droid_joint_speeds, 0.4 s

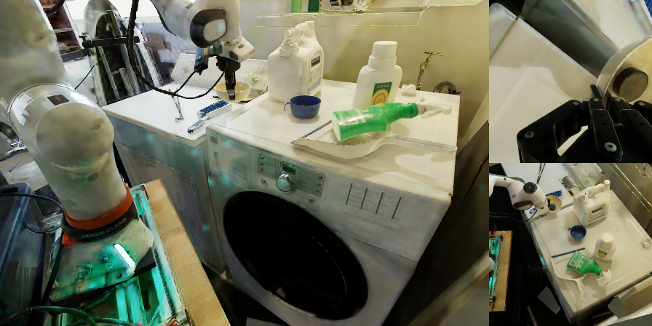R joints 19 -3 11 -138 21 150 41, 465 296 155, 13 29 -95, 46 83 32, 6. Camera 100 -475 441, 37 73 -57, 87 -49 -7

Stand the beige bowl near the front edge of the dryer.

[0.11, -0.01, 0.19, -0.08, -0.05, 0.13, 0.32, 1.00]
